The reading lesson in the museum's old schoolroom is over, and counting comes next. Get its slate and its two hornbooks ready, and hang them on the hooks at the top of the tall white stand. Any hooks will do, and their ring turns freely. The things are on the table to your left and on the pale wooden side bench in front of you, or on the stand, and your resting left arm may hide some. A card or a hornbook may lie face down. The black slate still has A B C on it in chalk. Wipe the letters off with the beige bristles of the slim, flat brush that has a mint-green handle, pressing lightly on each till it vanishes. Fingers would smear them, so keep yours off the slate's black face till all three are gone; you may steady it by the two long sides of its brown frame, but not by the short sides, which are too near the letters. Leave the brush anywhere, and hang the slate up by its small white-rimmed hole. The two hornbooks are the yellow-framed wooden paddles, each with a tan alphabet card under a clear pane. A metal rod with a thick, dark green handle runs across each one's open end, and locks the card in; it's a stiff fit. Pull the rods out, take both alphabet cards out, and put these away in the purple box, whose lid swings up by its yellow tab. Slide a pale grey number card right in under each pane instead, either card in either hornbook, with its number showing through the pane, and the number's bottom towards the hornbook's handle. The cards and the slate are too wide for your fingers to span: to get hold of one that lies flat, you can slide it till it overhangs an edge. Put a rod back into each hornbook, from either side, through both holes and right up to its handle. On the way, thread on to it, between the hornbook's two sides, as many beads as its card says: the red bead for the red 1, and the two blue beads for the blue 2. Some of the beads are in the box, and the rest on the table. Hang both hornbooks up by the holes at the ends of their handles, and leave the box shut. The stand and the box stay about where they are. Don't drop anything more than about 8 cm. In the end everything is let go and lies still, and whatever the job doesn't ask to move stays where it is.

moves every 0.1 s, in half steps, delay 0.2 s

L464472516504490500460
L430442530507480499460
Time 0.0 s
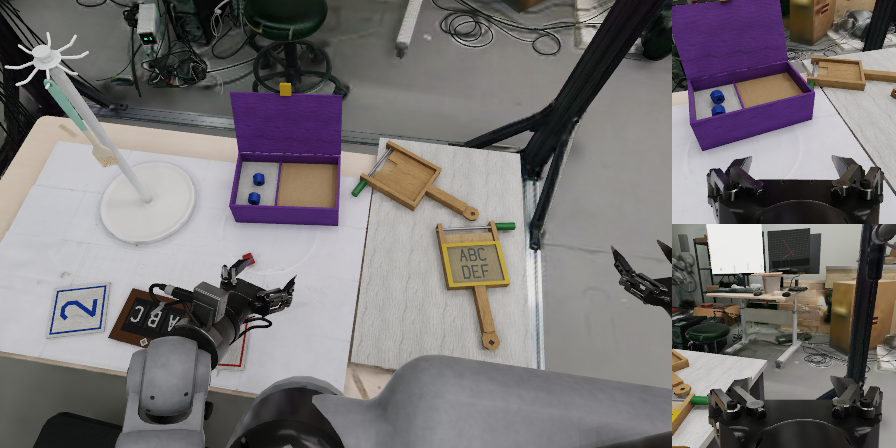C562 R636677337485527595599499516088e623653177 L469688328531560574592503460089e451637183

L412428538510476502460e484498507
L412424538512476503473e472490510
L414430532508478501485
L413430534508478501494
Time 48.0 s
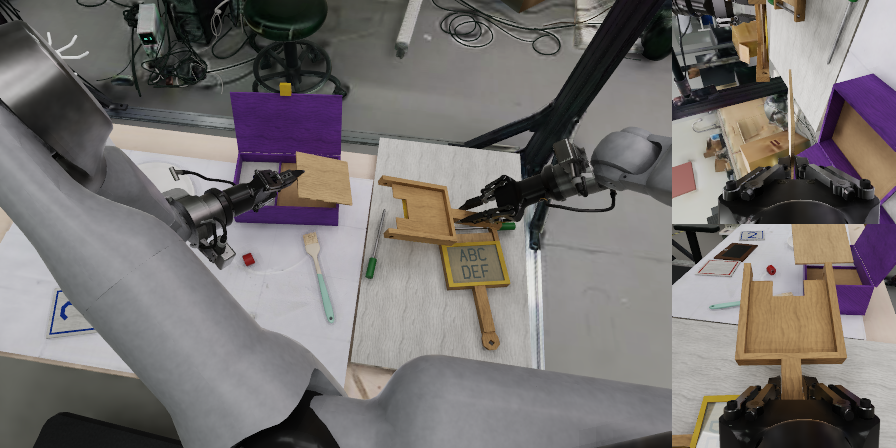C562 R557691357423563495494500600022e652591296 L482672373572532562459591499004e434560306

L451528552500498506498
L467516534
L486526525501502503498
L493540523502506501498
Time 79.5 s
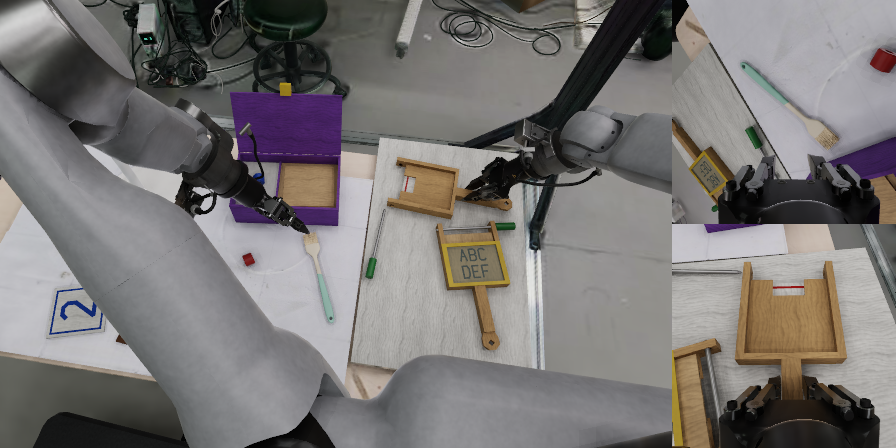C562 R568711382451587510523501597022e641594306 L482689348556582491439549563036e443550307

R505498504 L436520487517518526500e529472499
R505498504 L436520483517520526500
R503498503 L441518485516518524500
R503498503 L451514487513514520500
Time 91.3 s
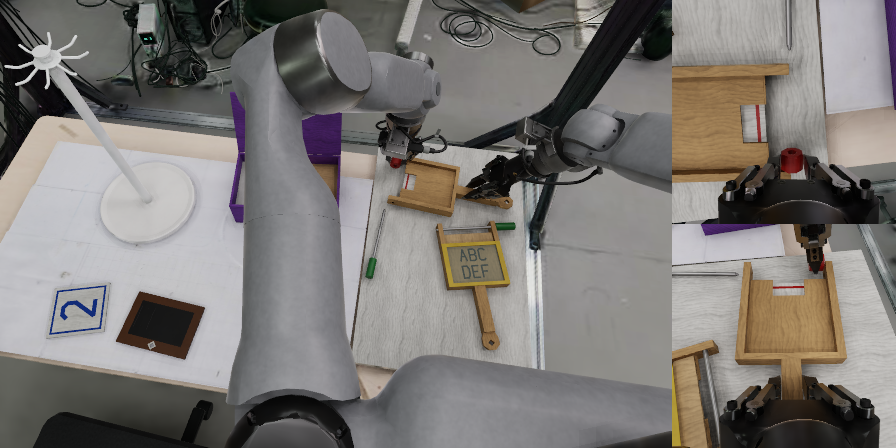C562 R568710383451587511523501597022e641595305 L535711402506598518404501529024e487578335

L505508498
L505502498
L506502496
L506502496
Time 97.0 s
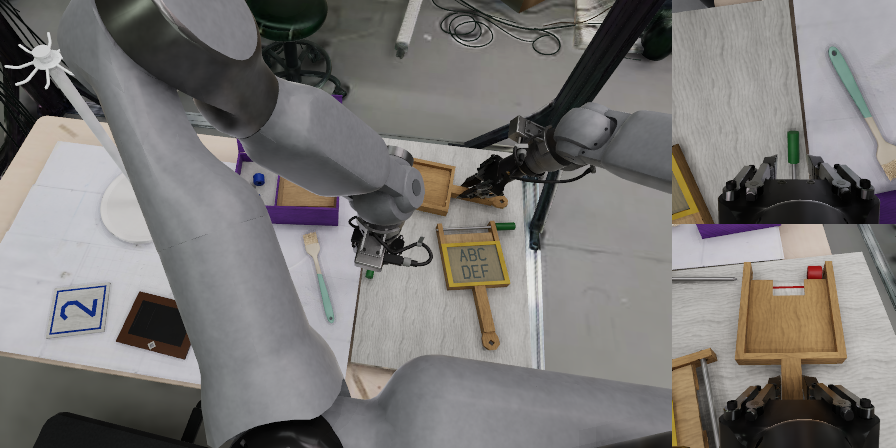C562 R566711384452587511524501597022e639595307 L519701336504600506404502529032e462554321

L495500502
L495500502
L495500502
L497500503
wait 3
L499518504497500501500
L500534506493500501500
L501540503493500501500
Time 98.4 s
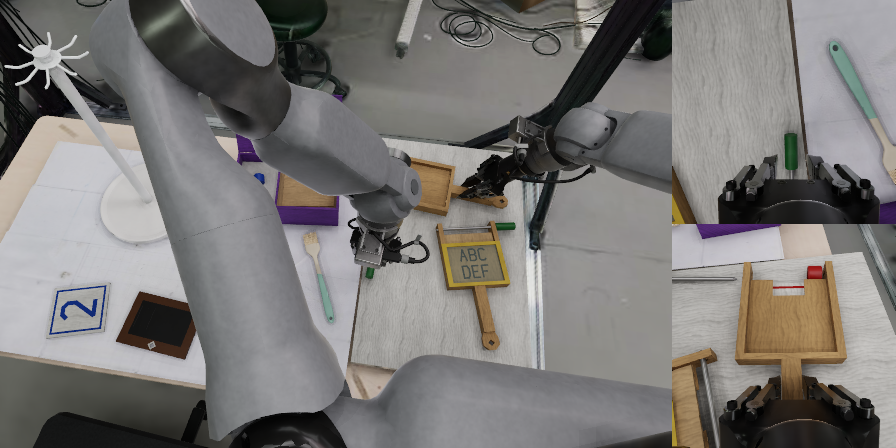C562 R566711384452587511524501597022e639595307 L518708337503600502404502528032e464559325

L502514501
L501516498
L501516498
L501514498
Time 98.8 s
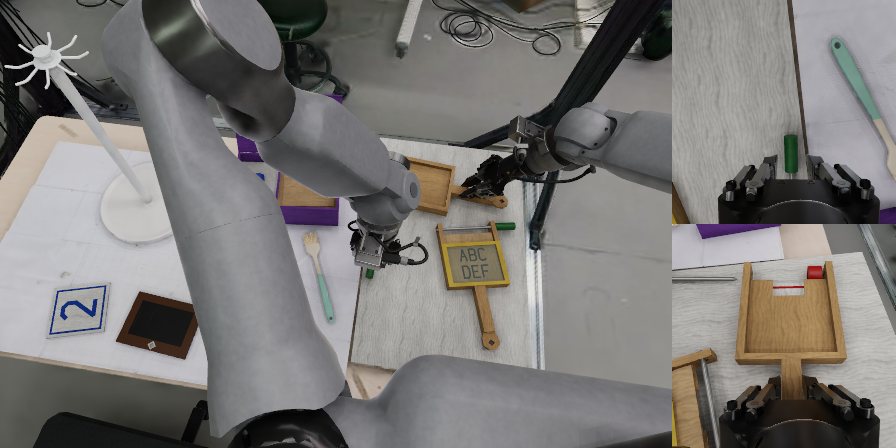C562 R566711384452587511524501597022e639595307 L518711337503600502404502528032e465561326

L500514500
L500510500498500499469
L501506498498500499469
L501502498498500499481
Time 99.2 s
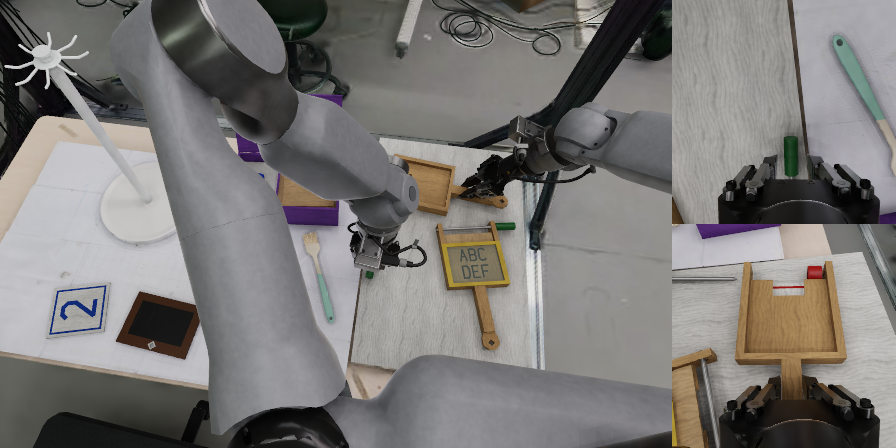C562 R566711384452587511524501597022e639595307 L518713338503600502404502528026e466563327

L501502498500500500486
L501502498500500500486e510498502
L501502496500500500486
L501502496
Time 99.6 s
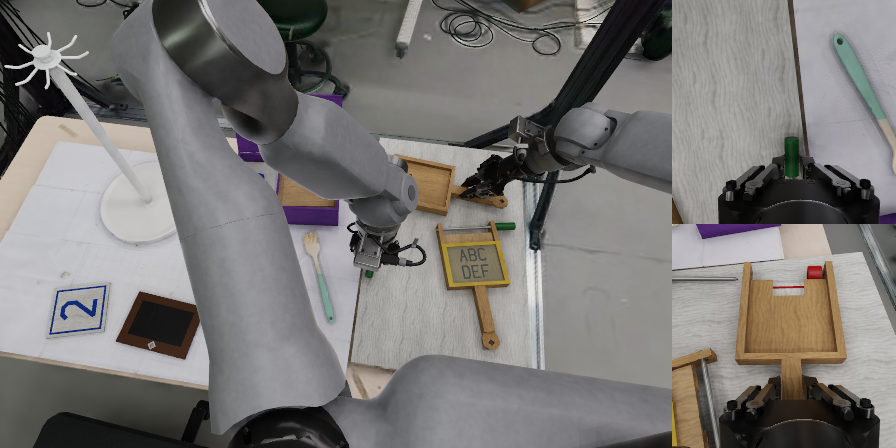C562 R566711384452587511524501597022e639595307 L518713338503600502404502528015e466563327

L501502496
L501502496
L501502496
L502502494
L502502494
L501502496
L501502496
L501498496
L501492498
L503492503503502499490
L505496509505502498490
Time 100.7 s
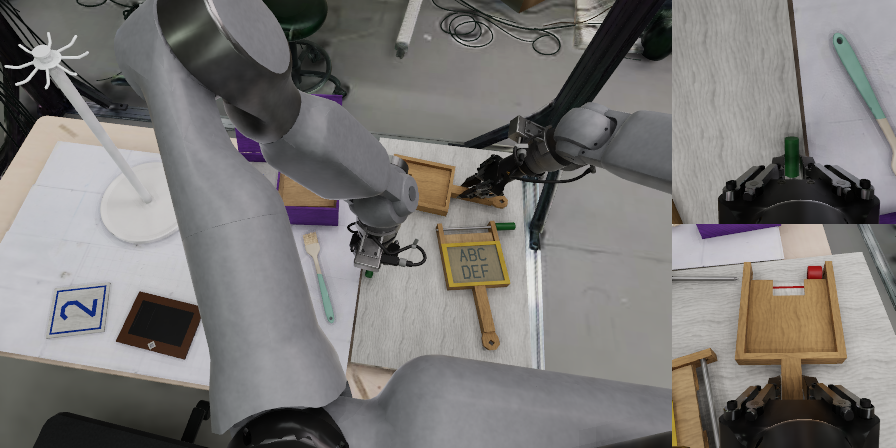C562 R566711384452587511524501597022e639595307 L518713338503600502404502528015e467562327

L504500506505502498490
L504500501
L501500496
hold
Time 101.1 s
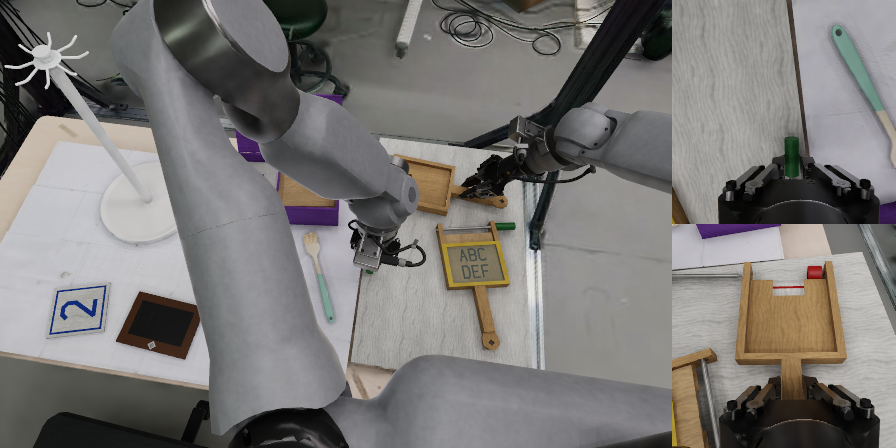C562 R566711384452587511524501597022e639595307 L519712340504600505405502530016e467562327

hold
L504500506
L506500513
L507500520
L510500519
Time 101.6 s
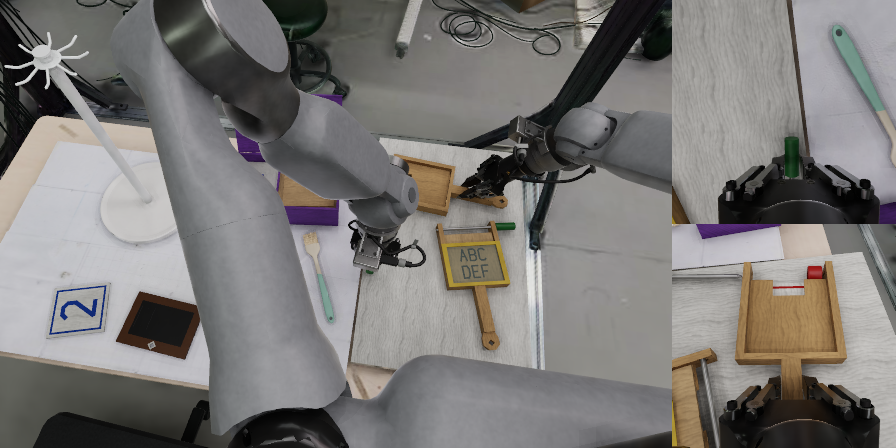C562 R566711384452587511524501597022e639595307 L519712340504600505405502530016e467562327

L513500522
L512500529
L514500536
L513500538
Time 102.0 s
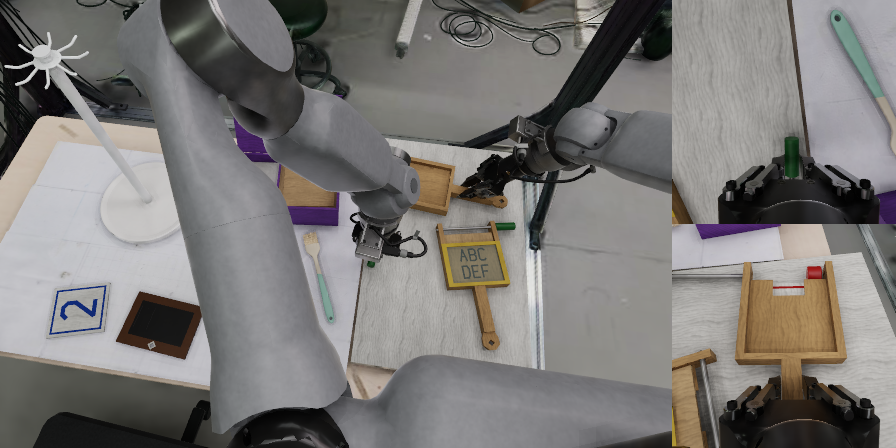C562 R566710384452587511524501597022e639595307 L520712344504600505405502530016e468562327

L513500538
L513500538
L514500536
L513500538
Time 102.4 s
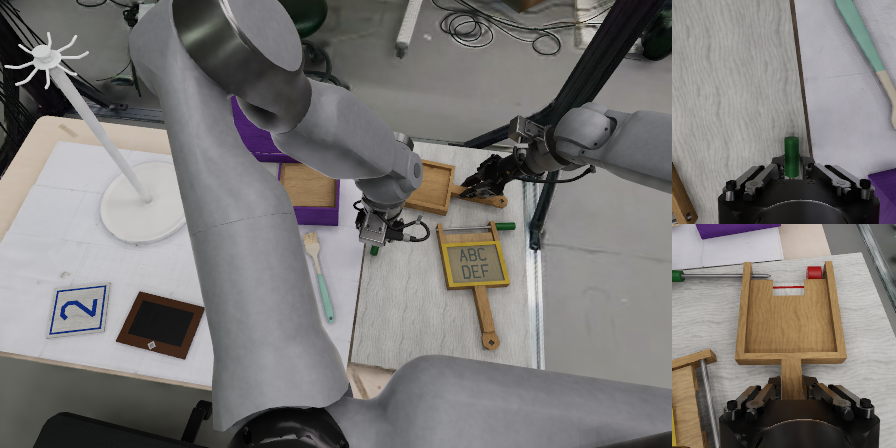C562 R566710384452587511524501597022e639595307 L522712351504600505405502530016e470563328

L513500538
L513500538
L514502536
L513502538
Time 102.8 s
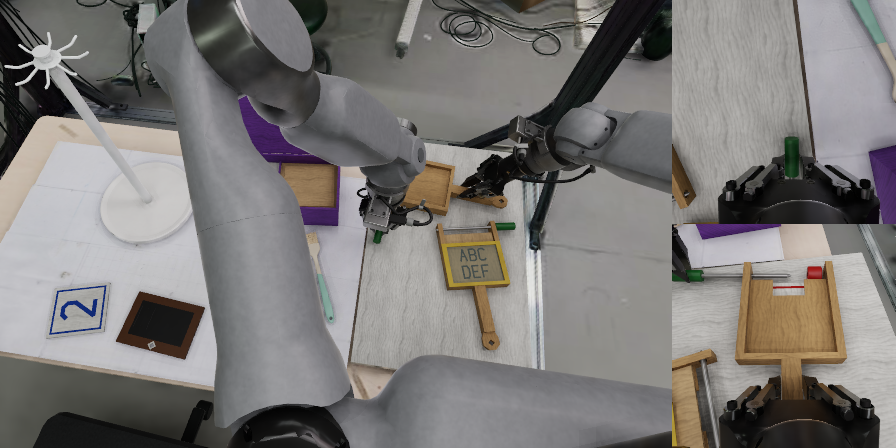C562 R566710384452587511524501597022e639595307 L524712358504600505405502530016e472565329

L512500535
L512500535
L510500528
L509500525503502499490e496516505
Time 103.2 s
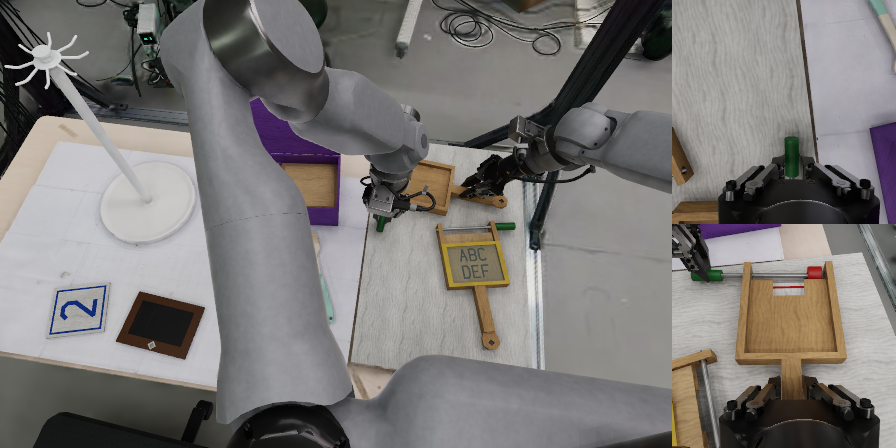C562 R566710384452587511524501597022e639595307 L525712365504600505405502530016e474566330

L509500525e494516504
L510500528
L510500530501502498490
L510500530
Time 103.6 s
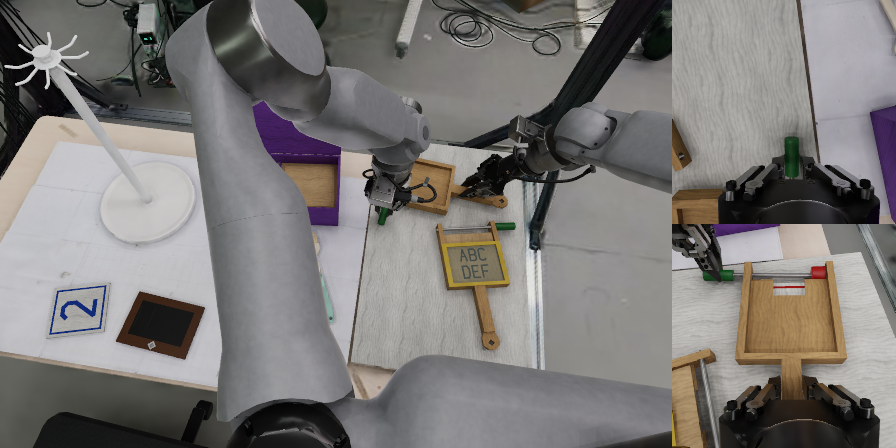C562 R566710384452587511524501597022e639595307 L527712369504600506405502531016e475569331

L509498532502504501490
L510498530
L509498525
L507498516
